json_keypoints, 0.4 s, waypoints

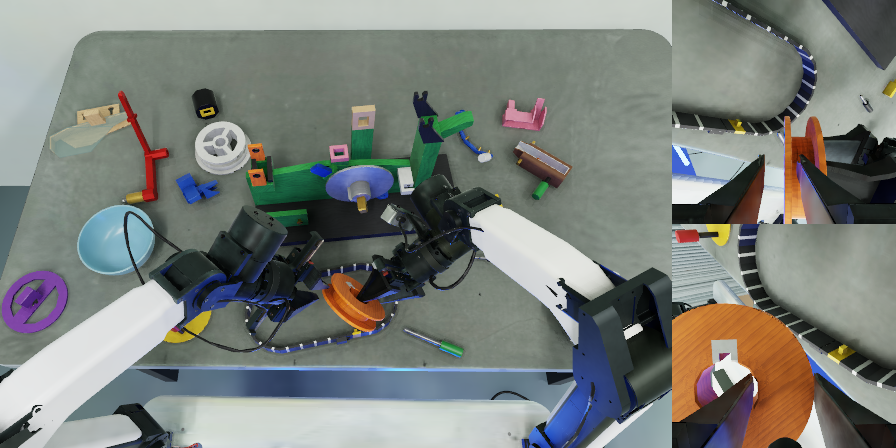R 220 -34 105, -38 71 -59, 15 -59 -80, 35. L 220 45 144, 15 -58 -80, 61 -58 54, 21. Camera -2 7 851, 43 2 -90, 2 -100 -1
{"right": {"points": [265.6, -118.8, 176.8, 216.3, -17.4, 127.4, 224.4, -49.8, 83.5]}, "left": {"points": [201.4, 114.8, 239.7, 232.1, 33.3, 154.6, 207.2, 57.1, 132.7]}}

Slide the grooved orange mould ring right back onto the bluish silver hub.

{"right": {"points": [265.7, -118.4, 177.5, 218.2, -26.8, 115.3, 221.1, -38.4, 99.3]}, "left": {"points": [202.8, 106.2, 229.4, 235.0, 24.3, 145.3, 210.4, 47.7, 123.0]}}
